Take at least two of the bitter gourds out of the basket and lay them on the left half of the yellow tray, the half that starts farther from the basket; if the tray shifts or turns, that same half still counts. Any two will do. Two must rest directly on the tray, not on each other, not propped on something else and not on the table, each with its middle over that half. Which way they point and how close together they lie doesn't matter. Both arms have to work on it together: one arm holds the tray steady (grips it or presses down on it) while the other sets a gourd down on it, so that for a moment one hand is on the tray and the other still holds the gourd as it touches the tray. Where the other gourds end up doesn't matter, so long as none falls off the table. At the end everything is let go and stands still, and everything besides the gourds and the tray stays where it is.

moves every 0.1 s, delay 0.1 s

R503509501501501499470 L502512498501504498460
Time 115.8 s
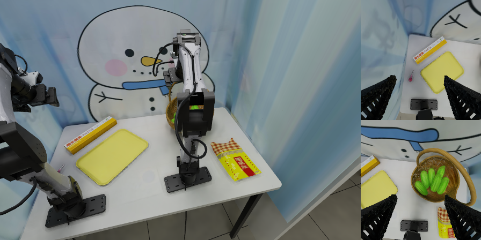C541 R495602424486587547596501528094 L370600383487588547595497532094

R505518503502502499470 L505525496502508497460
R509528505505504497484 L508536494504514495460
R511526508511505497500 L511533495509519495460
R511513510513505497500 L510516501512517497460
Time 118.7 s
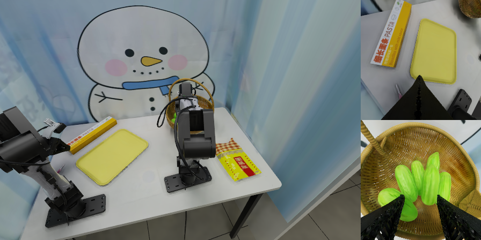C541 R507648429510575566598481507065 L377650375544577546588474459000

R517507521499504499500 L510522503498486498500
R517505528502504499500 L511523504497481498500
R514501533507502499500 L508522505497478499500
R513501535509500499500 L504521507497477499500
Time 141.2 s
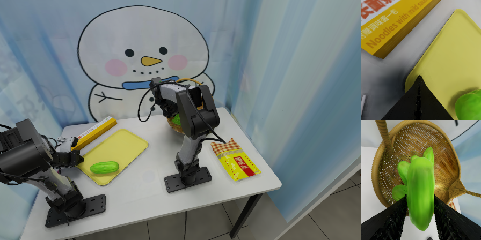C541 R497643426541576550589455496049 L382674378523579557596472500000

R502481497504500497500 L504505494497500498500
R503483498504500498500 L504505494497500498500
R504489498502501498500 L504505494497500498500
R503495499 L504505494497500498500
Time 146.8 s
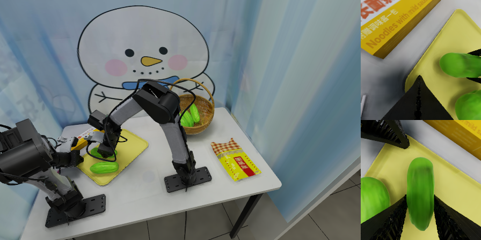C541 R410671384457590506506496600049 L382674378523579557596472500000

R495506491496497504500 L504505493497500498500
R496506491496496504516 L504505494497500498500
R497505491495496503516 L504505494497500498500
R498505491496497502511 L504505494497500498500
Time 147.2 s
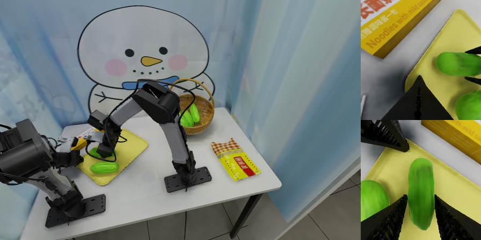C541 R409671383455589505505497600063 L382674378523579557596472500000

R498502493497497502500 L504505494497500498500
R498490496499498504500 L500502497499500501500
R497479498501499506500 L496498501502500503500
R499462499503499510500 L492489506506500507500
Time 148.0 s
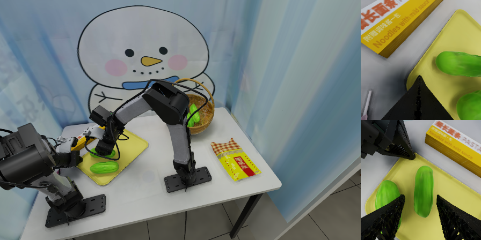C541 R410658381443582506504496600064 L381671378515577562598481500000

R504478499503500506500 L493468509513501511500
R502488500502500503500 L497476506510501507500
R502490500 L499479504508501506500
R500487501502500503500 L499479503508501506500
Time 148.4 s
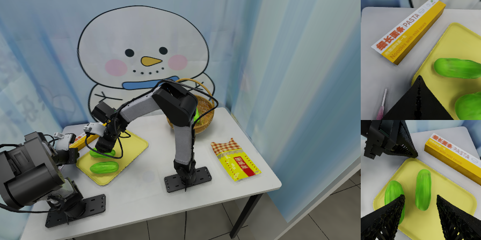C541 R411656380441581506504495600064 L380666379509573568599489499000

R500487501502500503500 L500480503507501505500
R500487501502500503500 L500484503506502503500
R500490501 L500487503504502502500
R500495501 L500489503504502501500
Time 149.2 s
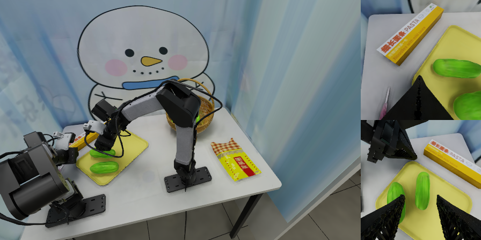C541 R411653380438579507504494600064 L380663379507571570600492499000

L500489505504502501500
L501492504503502500500
L500493504
L499493503
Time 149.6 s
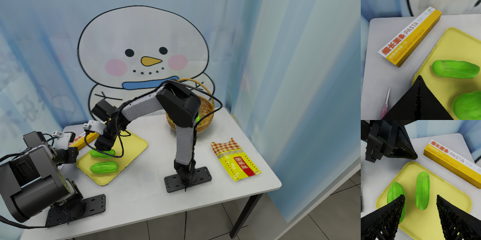C541 R411653380438579507504494600064 L380662379508570571600492497000

L498494503
L498496502
L499498501
hold
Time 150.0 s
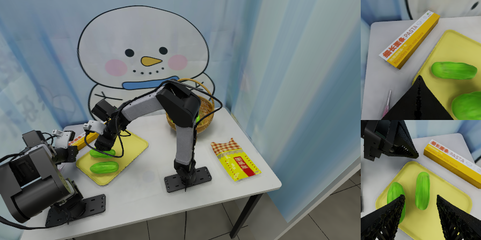C541 R411653380438579507504494600064 L380661380508569572600492496000

hold
hold
hold
hold
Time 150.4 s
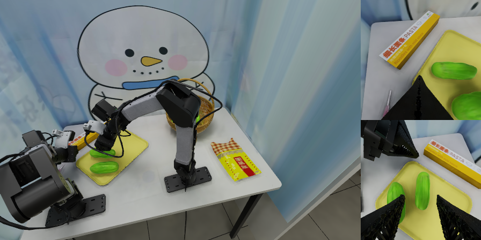C541 R411653380438579507504494600064 L380661380508568572600493496000

hold
hold
hold
hold
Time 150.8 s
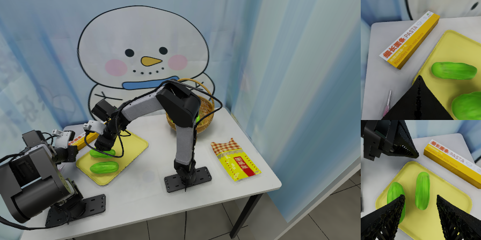C541 R411653380439579507504494600064 L380661380508568573600493496000

hold
hold
hold
hold
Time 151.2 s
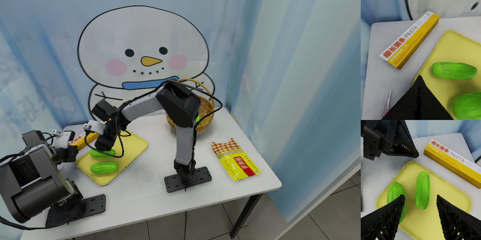C541 R411653380439579507504494600064 L380661380508568573600493496000

done
